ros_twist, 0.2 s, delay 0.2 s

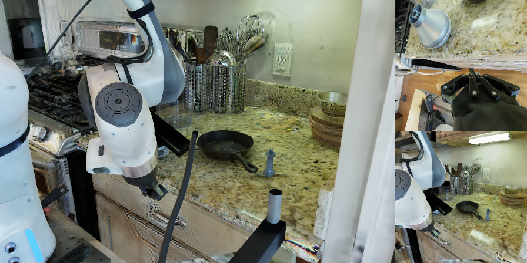R 268 -61 -7, 43 41 -80, 12 -91 -40, 0. Camera -149 -602 415, 68 62 -38, 67 -74 0

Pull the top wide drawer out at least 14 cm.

twist: {linear: {x: 0.002, y: 0.006, z: -0.029}, angular: {x: 0.03, y: -0.03, z: -0.06}}
gripper: {position: 0.000}
